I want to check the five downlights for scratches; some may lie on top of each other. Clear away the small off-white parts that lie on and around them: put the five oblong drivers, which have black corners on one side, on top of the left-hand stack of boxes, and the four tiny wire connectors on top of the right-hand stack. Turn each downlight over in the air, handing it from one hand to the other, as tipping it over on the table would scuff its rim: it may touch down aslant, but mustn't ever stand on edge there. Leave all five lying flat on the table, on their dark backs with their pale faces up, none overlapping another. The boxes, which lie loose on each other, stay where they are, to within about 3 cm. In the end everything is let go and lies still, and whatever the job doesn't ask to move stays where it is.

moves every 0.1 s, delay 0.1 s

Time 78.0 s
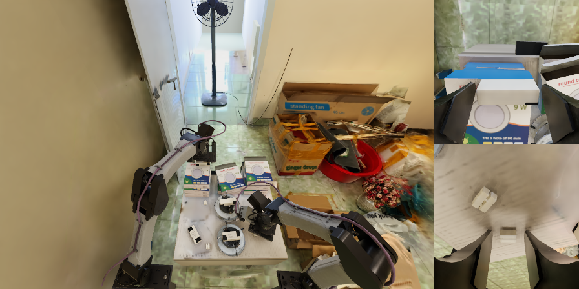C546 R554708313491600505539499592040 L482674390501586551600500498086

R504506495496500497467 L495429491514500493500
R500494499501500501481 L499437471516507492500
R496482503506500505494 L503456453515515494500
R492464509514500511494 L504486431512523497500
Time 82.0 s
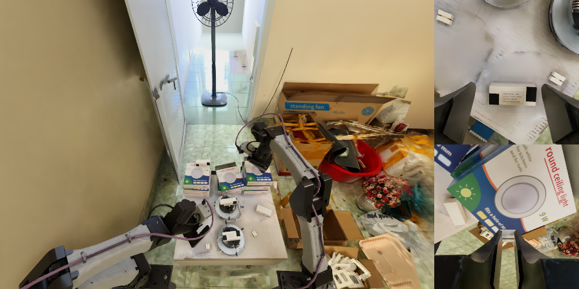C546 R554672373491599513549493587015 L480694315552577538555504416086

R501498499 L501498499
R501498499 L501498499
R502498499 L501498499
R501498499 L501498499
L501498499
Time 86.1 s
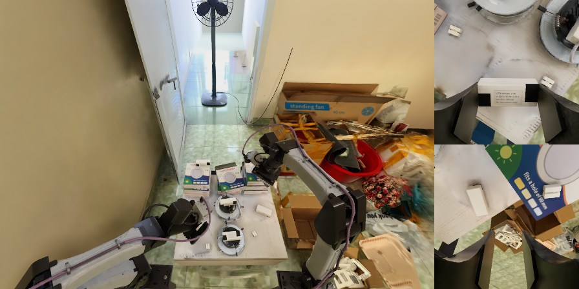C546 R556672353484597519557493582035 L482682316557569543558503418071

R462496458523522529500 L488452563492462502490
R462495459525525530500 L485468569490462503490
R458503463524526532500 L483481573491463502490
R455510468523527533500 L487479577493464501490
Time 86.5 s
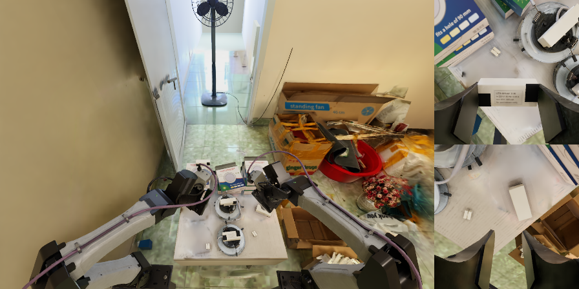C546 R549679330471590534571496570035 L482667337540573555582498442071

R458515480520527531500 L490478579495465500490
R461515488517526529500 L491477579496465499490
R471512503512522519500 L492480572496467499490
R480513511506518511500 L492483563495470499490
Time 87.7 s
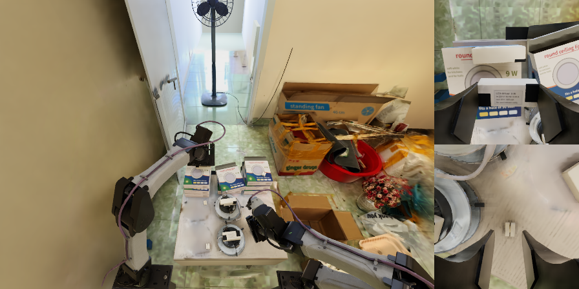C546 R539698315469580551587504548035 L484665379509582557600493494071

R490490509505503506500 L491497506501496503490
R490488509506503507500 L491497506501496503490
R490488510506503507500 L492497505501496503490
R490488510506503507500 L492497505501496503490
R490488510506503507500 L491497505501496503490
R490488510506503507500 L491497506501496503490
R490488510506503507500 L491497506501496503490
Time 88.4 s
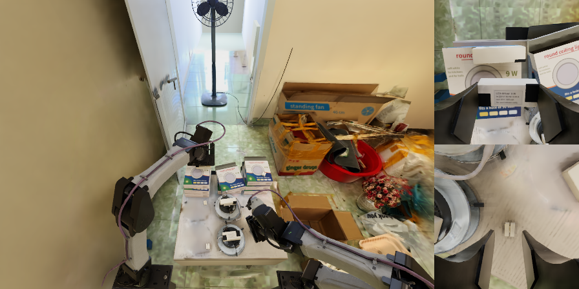C546 R539698316469580551588504548035 L484665379509582557600493494071

R491489508505502506500 L491497505501496503490
R494491506504501504500 L491497505501496503490
R496493504503501503500 L492497505501496503490
R497494503502501503500 L492497505501496503490
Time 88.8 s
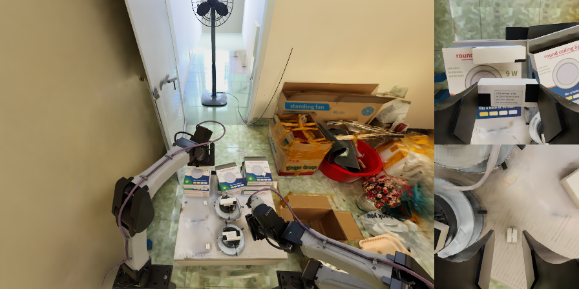C546 R538697317467578553588505546035 L484665379509582557600493494071

R497495502502500502500 L491497505501496503490
R497495502 L491497506501496503490
R498495501 L491497505501496503490
R498495501 L491497505501496503490
R498495501 L492497505501496503490
R498495501 L492497505501496503490
R498495501 L491497506501496503490
R498496501 L491497506501496503490
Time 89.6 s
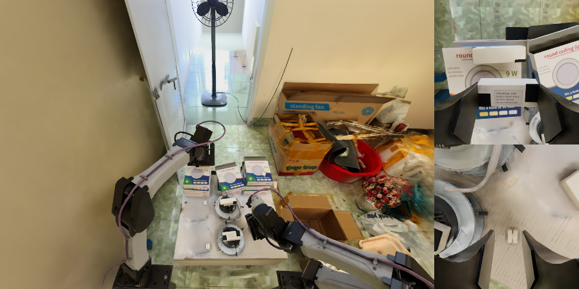C546 R537697317467577554588506546035 L484665379509582557600493494071

R499498501 L492497505501496503490
L491497505501496503490
L491497506501496503490
L491497506501496503490
L492497505501496503490
L492497505501496503490
L491497505501496503490
L491497506501496503490
L492497505501496503490
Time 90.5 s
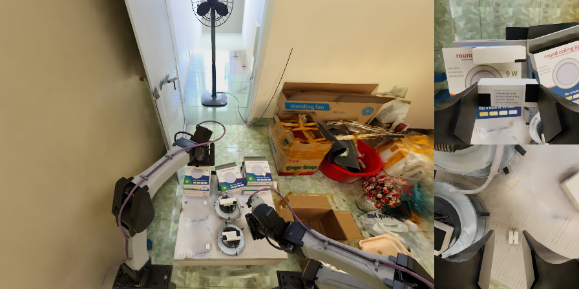C546 R537696318466576555588506546035 L484665379509582557600493494071

L492497505501496503490
L491497505501496503490
L491497505501496503490
L492497505501496503490
L491497506501496503490
L490497507501496503490
L490498507501496503490
L490497507501496503490
L490497507501496503490
L490497507501496503490
L490497507501496503490
L490497506501496503490
L492498505500496503490
L494500503500497502490
L497500501
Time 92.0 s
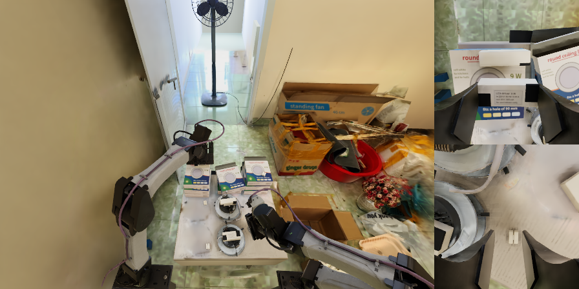C546 R537696318466576555588506546035 L482664381507581558600495496071

L497501501
L497501501
L497501501
L497501500
L497501500
L498501500
L498501500
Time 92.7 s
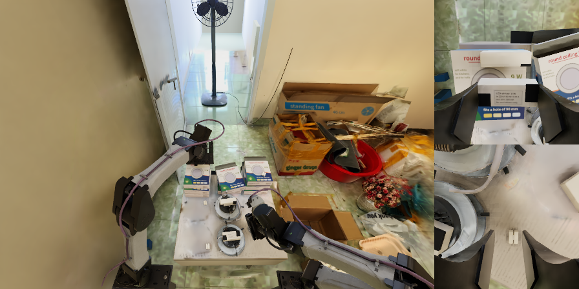C546 R537696318466576555588506546035 L482664381506581558600495497071

L498501500
L498501500
L498501500
hold
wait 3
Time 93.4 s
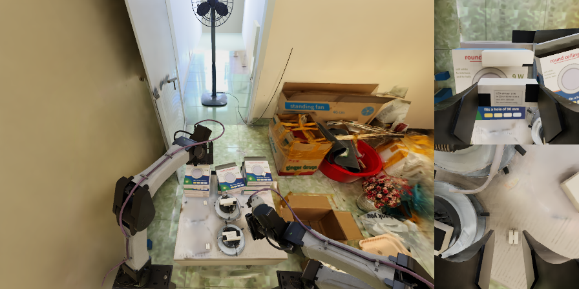C546 R537696318466576555588506546035 L481664381505582557600496498071

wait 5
R501507498498500498500 L500506501498500501490
R503514497495501495500 L501513501497500502490
R506523495492501492500 L501523501495500503490
R508530493490501489500 L500530499493500504490
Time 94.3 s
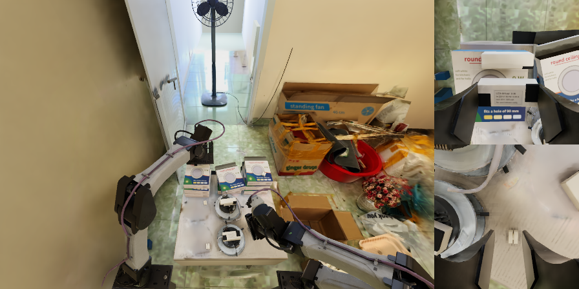C546 R537697317467578553588506546035 L481666382504583556600497498071

R507526494491501490500 L500528499494500503490
R506520495493501492500 L500523499495501503490
R505515496494501494500 L500514498497501502490
R504513496495501495500 L500510498
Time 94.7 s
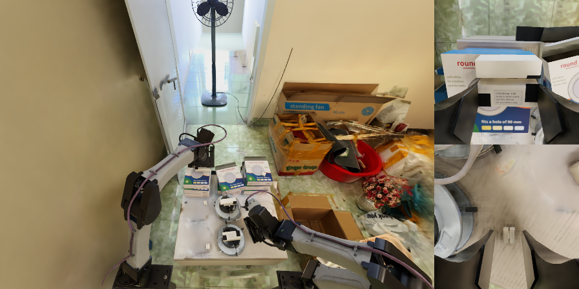C546 R540705315475585547589501546035 L481674382501586551600500498071

R504511497496501495500 L499507498
R503509497496501496500 L499506498
R502507498497501497500 L500506498498500501516
R503508497496501497500 L499506498498500501516
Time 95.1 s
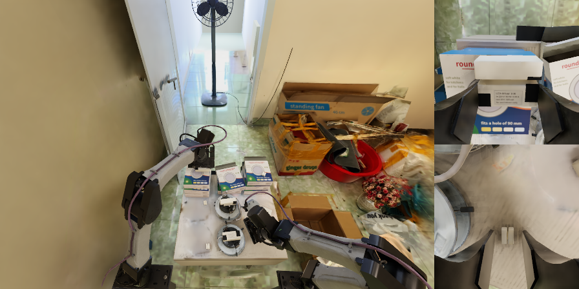C546 R540707315476586546589500546035 L481674382501586551600500498072

R503507497496501497500 L499506498498501501513
R503508496496500497500 L499505498
R503508496496500496500 L499504497
R503508496496500497500 L500504498
R503507496496500497471 L499486496503501498500
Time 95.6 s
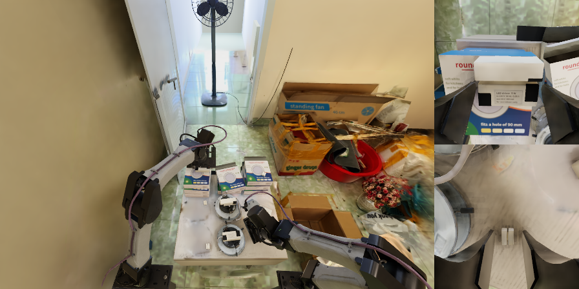C546 R540707315476586546589500546035 L481675382501586551600500498086

R503508496496500496471 L499468495506501496500
R499495498500500501485 L498450493510501494500
R496483501503500505500 L497432492514501492500
R492465505509500511500 L508442470513501491500
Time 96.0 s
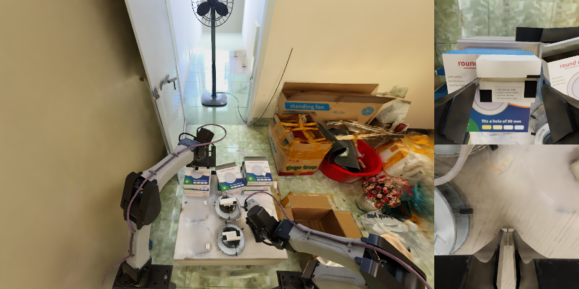C546 R540706316476585547589500546011 L481670382502584554600498498086

R489451508513500515500 L520461449509501491500
R495443516511499513491 L529490429503499493500
R501440524507498508491 L538508422499499494500
R510445538500497499491 L535516421497496495500
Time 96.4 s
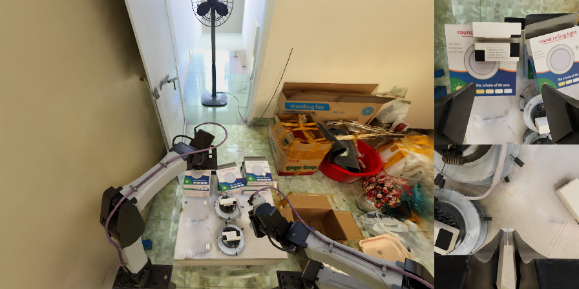C546 R537688322463571560589509544011 L489661363508580559600492496086

R515451545495494493491 L528516422497494495500
R519461548492492490491 L526512423497492495500
R521469546489490489491 L524511421497492495500
R522476548490489490491 L524514423497491495500
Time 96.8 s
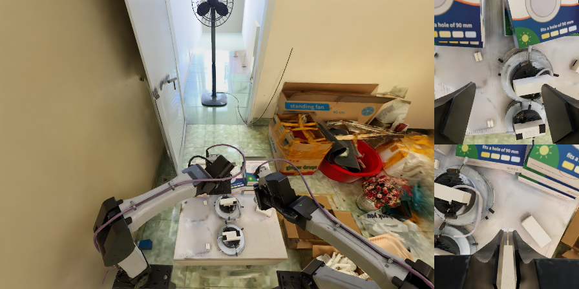C546 R541671341467570564591505541011 L501666342510582556599489498086

R521480553491489491491 L522520424496491497500
R522492557491489492491 L519523429496490498500
R522501560491490492491 L517526435496490500500
R520506557492491493491 L508532452496490503500
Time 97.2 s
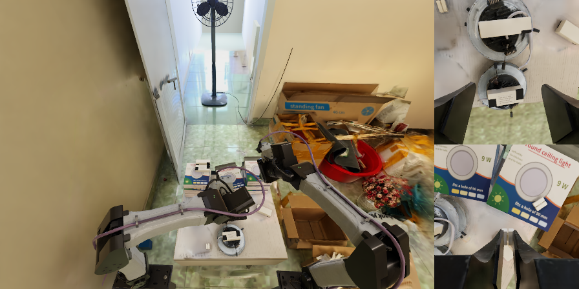C546 R551662367472575560590498544011 L515670316514583553598482502086

R519507554493492493491 L501534467497490506500
R511516539492493495491 L494525484498492506500
R505525527490494497491 L490518493499495506500
R500529509489494498491 L489510497500497505500
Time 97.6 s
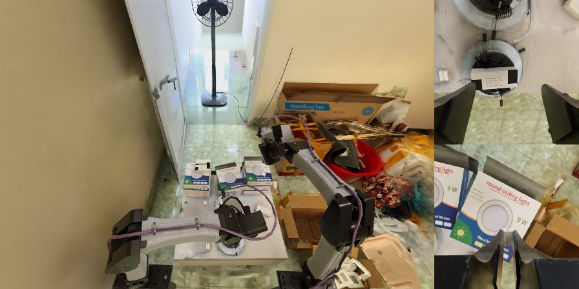C546 R556663384476577559589493546011 L518678308509585551598485509086

R497528500489495499491 L489507497501499505500
R497518496491496500491 L489506497501499505500
R497511497493496501491 L489506497500500505500
R497509497494496501491 L489506496500500506500
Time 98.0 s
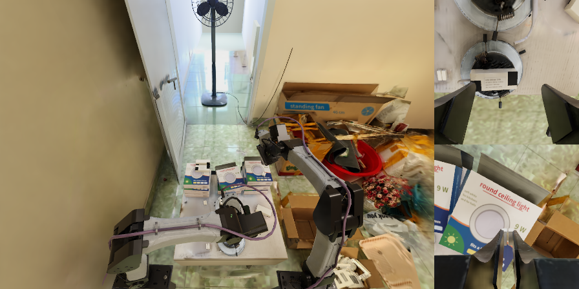C546 R556668385476581554588494548011 L518678309508585552598484511086

R497509497495497501491 L489506496500501506500
R498510497494497501491 L489506496500501506500
R498510497494497501491 L490505496500501505500
R497510497494497501491 L490504496500501505500
